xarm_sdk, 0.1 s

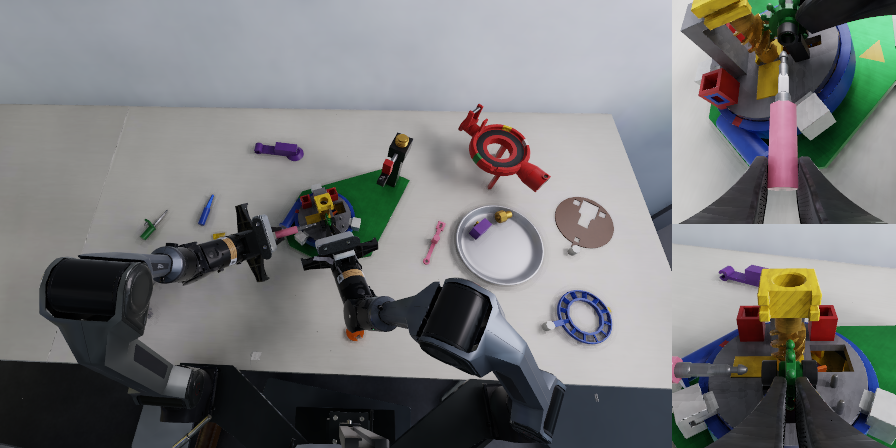R 336 53 74, 89 32 -33, 34 -94 0, 5. L 319 173 74, 54 -55 -63, -84 -30 -45, 16. Camera -17 24 871, 42 2 -91, 5 -100 0
right.set_servo_cartesian([335.9, 53.5, 74.2, -179.3, -70.9, 19.0])
right.set_gripper_position(43)
left.set_servo_cartesian([318.8, 173.0, 74.3, -144.3, -38.9, -94.3])
left.set_gripper_position(134)

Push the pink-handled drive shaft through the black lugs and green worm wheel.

right.set_servo_cartesian([335.9, 53.5, 74.2, -179.1, -70.9, 18.8])
right.set_gripper_position(0)
left.set_servo_cartesian([315.8, 169.8, 74.2, -144.8, -39.6, -94.1])
left.set_gripper_position(0)
